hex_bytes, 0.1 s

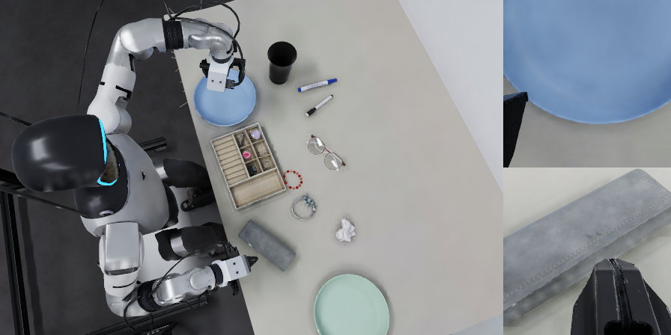R 5 856 -17, 78 55 29, 33 2 -94, 0. L -76 801 478, -1 100 0, -99 -1 16, 83. Camera 913, 0 97 26, 100 0 0

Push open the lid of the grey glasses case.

7C57FA83B800800800FFF800800800800800800000
